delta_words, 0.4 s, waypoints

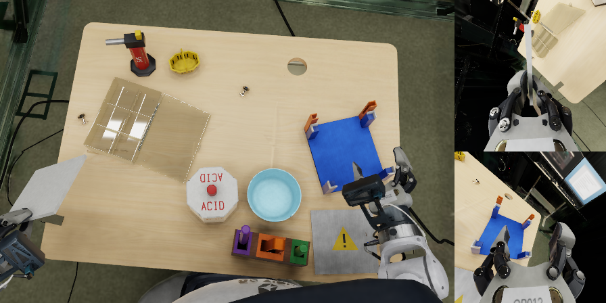R 297 871 253, -12 15 98, 79 -58 19, 84. L -361 822 130, 34 40 85, 47 72 -52, 8. Camera 1030, 0 96 29, 100 0 0

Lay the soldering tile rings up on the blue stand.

R left 8 down 2 near 18 tipaway 10 ccw 6 tipright 11 close 14 L left 22 up 77 away 54 tipnear 10 ccw 1 tipright 12 close 8
